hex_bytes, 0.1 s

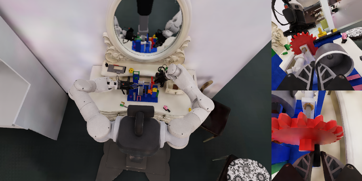R 175 1153 685, -50 86 11, 6 -9 99, 15. L 32 1135 638, 97 24 2, -7 39 -92, 2. Camera 1242, 1 88 47, 100 -1 0

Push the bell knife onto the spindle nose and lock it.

800800800800800800DA580F7FE80281280285EFFF
